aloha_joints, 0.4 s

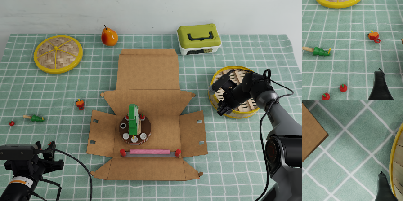R joints -3 110 -78 11 54 -53, 399 -283 58, 14 14 -98, 70 -71 0, 34. L joints 1 24 -25 -1 35 2, 200 298 204, 85 0 -52, 0 -100 0, 35. Camera 0 -3 851, 47 0 -88, 0 -100 0
[0.018, 0.419, -0.436, -0.025, 0.614, 0.033, 0.35, -0.053, 1.911, -1.353, 0.187, 0.949, -0.924, 0.34]

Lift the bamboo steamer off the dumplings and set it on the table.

[0.018, 0.419, -0.436, -0.025, 0.614, 0.033, 0.36, -0.054, 1.912, -1.358, 0.191, 0.954, -0.928, 0.00]
